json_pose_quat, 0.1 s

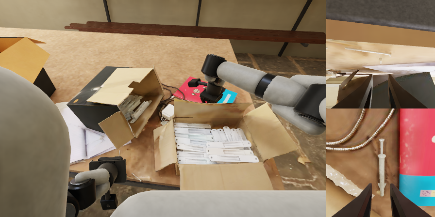R 565 -138 54, -1 0 -100, 77 -63 -1, 23. L 323 222 37, 73 4 -68, -5 100 0, 20. Base. Camera 65 62 553, 70 0 -71, 0 -100 0
{"right": {"position": [0.565, -0.138, 0.054], "rotation": [0.003, -0.904, -0.428, 0.002], "gripper": 0.023}, "left": {"position": [0.323, 0.222, 0.037], "rotation": [0.400, -0.024, 0.916, 0.012], "gripper": 0.020}, "base": [0.000, 0.000, 0.000]}

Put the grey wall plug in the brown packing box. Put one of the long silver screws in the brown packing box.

{"right": {"position": [0.568, -0.140, 0.054], "rotation": [-0.002, -0.905, -0.424, -0.001], "gripper": 0.024}, "left": {"position": [0.326, 0.222, 0.037], "rotation": [0.402, -0.024, 0.915, 0.012]}, "base": [0.000, 0.000, -0.001]}
